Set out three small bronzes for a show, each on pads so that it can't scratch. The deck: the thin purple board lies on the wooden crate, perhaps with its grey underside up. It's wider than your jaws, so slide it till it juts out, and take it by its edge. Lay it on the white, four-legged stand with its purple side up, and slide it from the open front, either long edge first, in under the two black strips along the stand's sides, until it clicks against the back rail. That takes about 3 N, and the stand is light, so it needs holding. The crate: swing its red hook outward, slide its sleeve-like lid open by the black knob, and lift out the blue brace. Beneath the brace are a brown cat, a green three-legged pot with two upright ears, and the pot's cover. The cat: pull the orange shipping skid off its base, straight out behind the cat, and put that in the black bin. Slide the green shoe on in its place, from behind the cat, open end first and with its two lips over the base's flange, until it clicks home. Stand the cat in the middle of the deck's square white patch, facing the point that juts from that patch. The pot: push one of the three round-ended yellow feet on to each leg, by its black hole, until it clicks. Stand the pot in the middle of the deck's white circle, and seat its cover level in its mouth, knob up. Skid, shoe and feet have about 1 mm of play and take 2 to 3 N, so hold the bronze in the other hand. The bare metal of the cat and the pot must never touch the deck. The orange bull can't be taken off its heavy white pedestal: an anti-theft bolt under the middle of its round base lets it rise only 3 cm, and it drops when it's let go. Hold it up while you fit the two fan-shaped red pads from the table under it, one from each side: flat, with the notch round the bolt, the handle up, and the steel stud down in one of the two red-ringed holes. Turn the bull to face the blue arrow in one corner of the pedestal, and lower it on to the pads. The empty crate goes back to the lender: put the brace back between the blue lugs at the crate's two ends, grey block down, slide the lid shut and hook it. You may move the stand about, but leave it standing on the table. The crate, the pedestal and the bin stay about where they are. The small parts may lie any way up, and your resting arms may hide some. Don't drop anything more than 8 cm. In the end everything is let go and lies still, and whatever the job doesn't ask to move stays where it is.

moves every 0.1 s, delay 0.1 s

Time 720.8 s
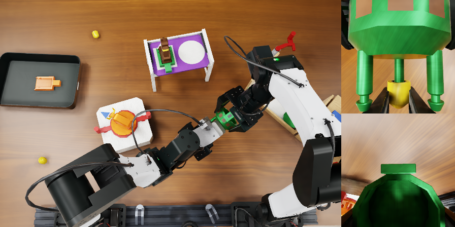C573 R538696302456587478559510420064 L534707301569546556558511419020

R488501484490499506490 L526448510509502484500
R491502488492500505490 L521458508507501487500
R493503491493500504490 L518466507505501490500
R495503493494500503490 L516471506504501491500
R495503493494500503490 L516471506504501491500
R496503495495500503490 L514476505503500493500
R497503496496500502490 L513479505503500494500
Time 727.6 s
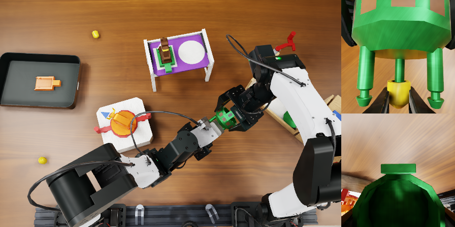C573 R538695303453586478558511419064 L533707301570543558559511420020

R503502501 L481523486496501506500
R504502501 L483521487496501506500
R504502501 L484520488496501505500
R504501501 L484520489496501505500
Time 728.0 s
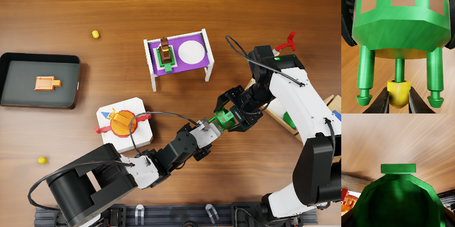C573 R537696303453585478558511419064 L533707301570543558559511420020

R504501501 L485520489496501506500
R504502501 L484520488496501506500
R504501501 L484519489497501505500
R503501501 L484520489497501505500
R503501501 L484520489496501506500
R503501501 L486519489496501506500
R504501502 L487518491497500506500
R503500502 L490514494498500505500
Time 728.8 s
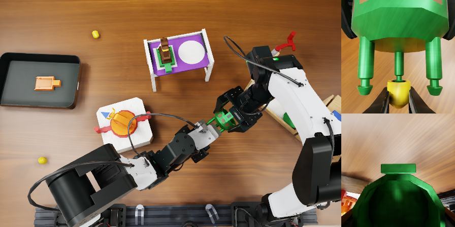C573 R538697302456587477560509420064 L531709299570544557559510420020

R496495500500501503490 L494509497499500503500
R492493500500501506490 L496507499
R491493500500501506490 L497505499
R492493500500501506490 L499504500
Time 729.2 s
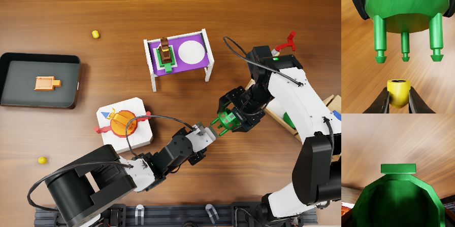C573 R540698303461589478560507421064 L529710298569546556558511419020

R492493500500501506490 L499503500
R494494500500501504490 L499503500
R496496500 L499503500
R498497501 L499502500
